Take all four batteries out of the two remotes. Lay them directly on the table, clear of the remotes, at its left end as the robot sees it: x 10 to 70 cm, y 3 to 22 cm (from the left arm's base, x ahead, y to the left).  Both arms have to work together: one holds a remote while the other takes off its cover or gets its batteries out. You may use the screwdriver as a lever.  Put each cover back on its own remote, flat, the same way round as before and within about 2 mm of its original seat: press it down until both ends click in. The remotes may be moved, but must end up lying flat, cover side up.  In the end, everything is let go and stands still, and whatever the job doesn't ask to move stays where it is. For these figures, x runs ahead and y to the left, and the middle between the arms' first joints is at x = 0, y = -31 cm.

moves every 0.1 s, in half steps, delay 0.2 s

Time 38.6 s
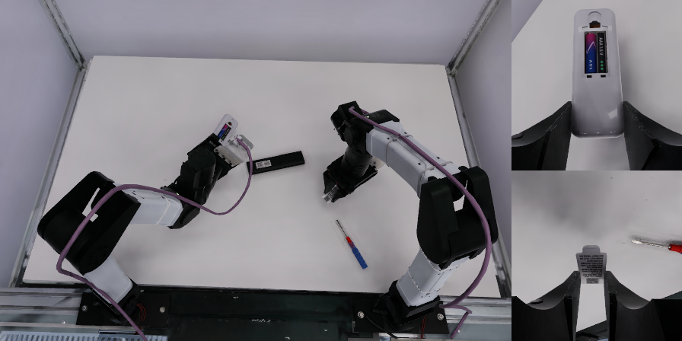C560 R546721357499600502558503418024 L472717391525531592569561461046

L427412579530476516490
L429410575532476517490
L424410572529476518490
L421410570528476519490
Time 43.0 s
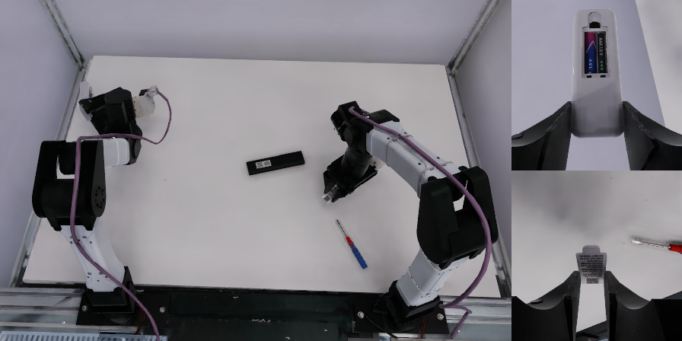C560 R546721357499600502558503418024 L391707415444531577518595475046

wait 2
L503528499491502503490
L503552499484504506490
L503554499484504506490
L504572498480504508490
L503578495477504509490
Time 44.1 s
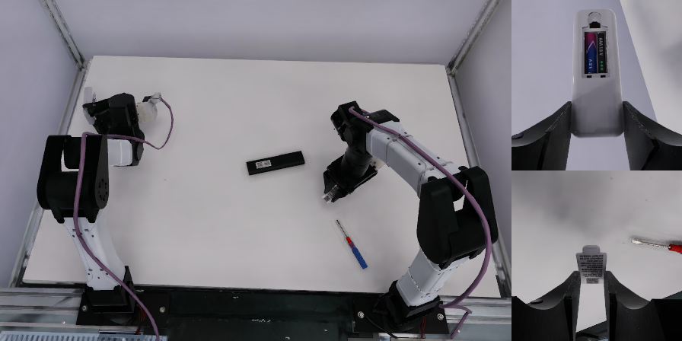C560 R546721357499600502558503418024 L391714416444534575513594468046

L505552486482506516490
L504550483479506520490
L506546485480508525490
L504544483479508527490
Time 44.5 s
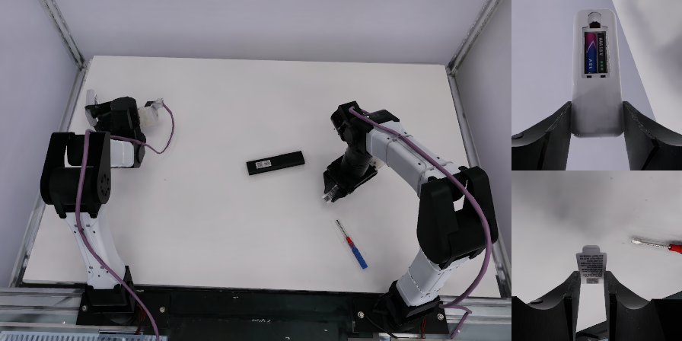C560 R546721357499600502558503418024 L391716416444533576507593464046

L506540485480508525490
L505534486483508525490
L506530487483508522490
L505530486483508522490
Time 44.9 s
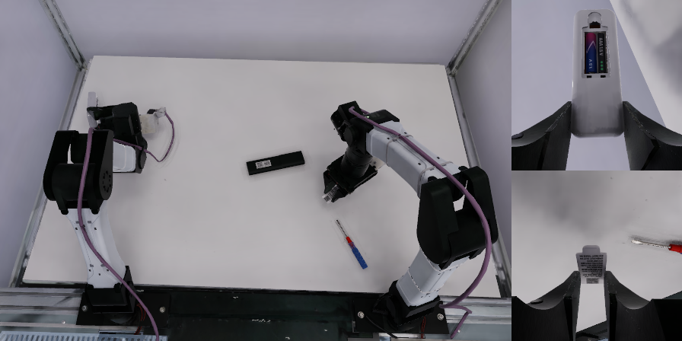C560 R546721357499600502558503418024 L391718416443531576495591459046

L505528486476508520490
L505526486472508520490
L505526486470506516490
L505526486469506513490
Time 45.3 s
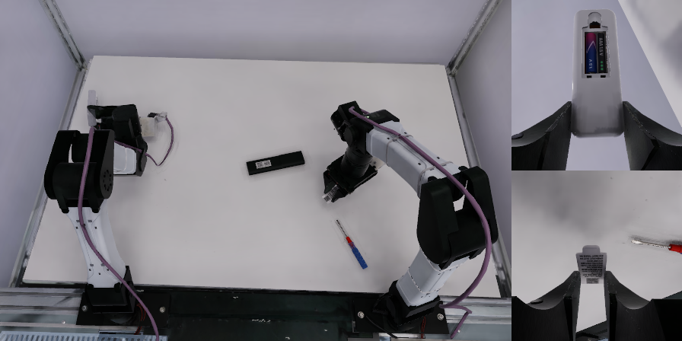C560 R546721357499600502558503418024 L391717416443528577485589457046

L503522488470506511490
L502514489473508511490
L503508492480506508490
L503502492487504505490
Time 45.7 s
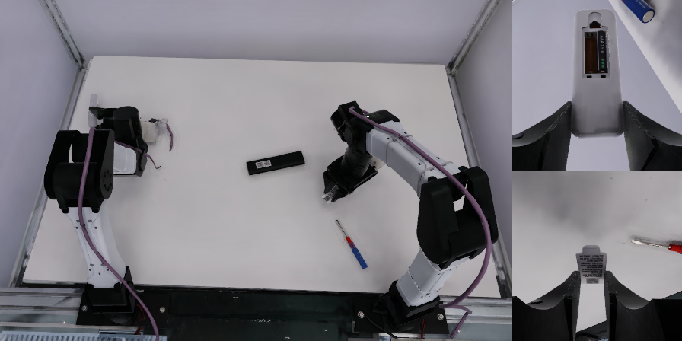C560 R546721357499600502558503418024 L391719415443533576479583448046

L502502494489504502490
L502504494492502502490
L502504494492502502490
L502504494493502500490
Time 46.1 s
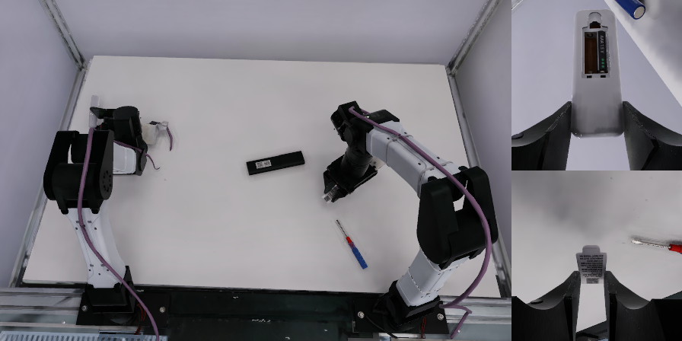C560 R546721357499600502558503418024 L391719415444534575476580445046

L502506494
L501506496
L499506497
L499506497
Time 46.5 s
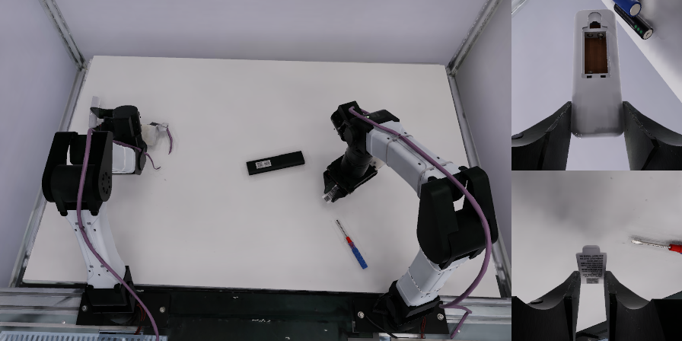C560 R546721357499600502558503418024 L392719415444536575475579443046

L499504497
L499504497
L498504496
L498504496
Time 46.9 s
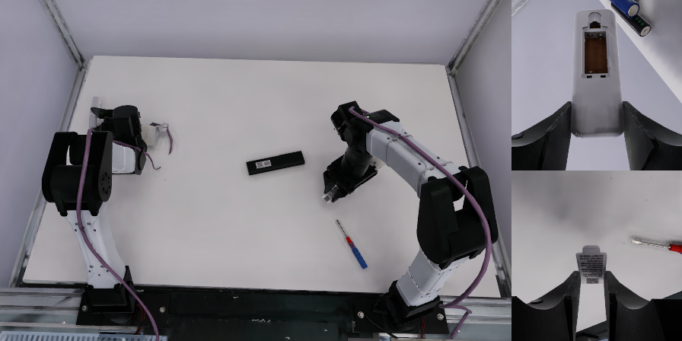C560 R546721357499600502558503418024 L392719415445537575475578443046

L499504497
L499504497
L499504497
L499502497
L499504497
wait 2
L519480501508502496490
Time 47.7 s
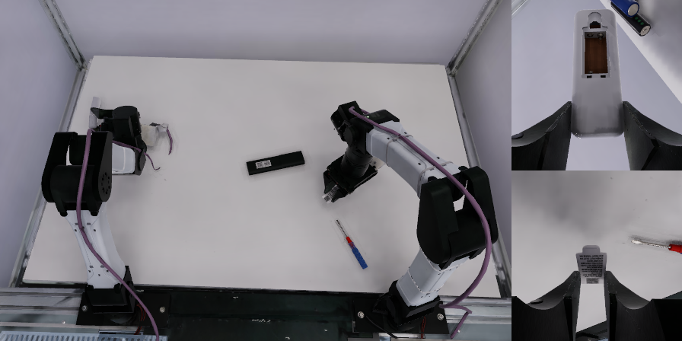C560 R546721357499600502558503418024 L392719415445536575475579443046

L538456504517506490490
L550442505522508486490
L573442511530512477490
L598454516535516470490
L589478512528516473490
L593488510527518468490
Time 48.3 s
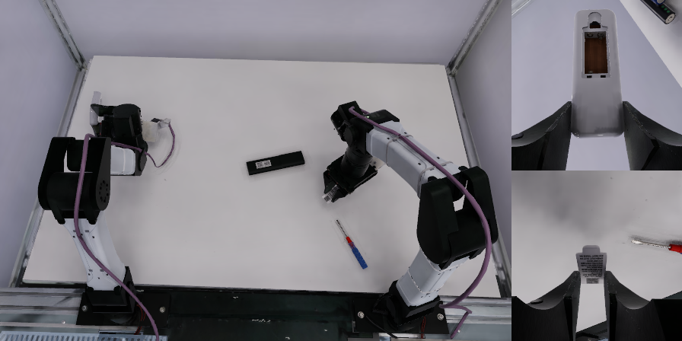C560 R546721357499600502558503418024 L396713414447533578478584450046

L594484508529518464490
L582474508530514467490
L591468509532516464490
L602468507532518461490
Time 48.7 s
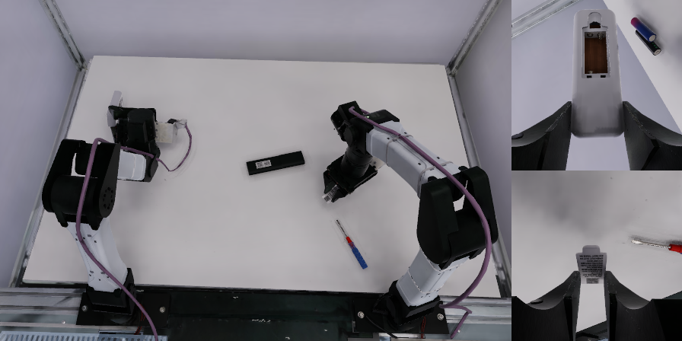C560 R546721357499600502558503418024 L408714413457534584485589457046

L589472505528516463490
L597474501527518460490
L598476499527520458490
L589478498524518461490
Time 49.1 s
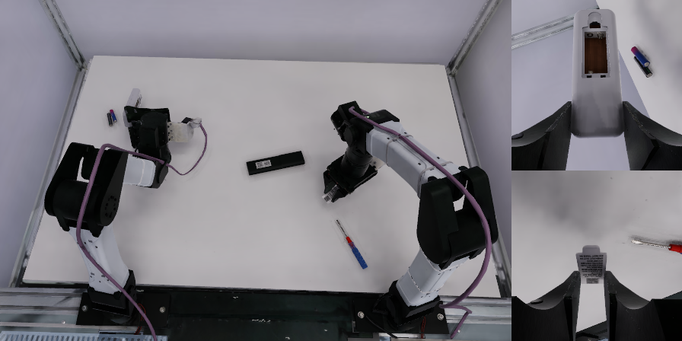C560 R546721357499600502558503418024 L419713412468531589495594465046

L598480494523520460490
L602478492522520457490
L592478493520518460490
L597478489518520456490
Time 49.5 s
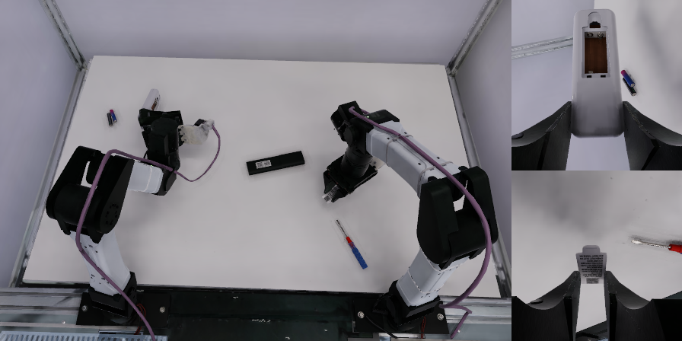C560 R546721357499600502558503418024 L430713410479530593507595471046

L599478486517520454490
L589480486517518458490
L597482479513520456490
L601484477513520453490
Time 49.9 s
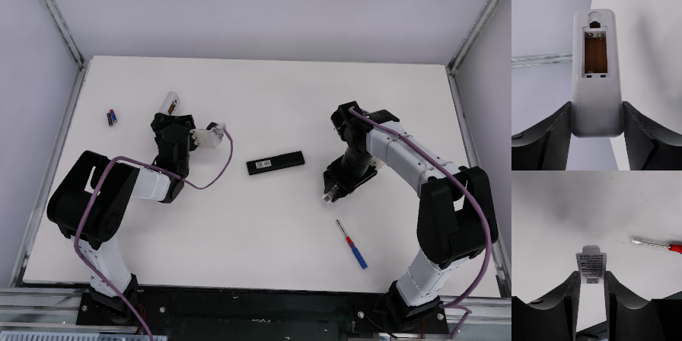C560 R546721357499600502558503418024 L441713407491529595520594474046

L590482479512518457490
L596482473512520455490
L598482470510522454490
L587482472508520457490
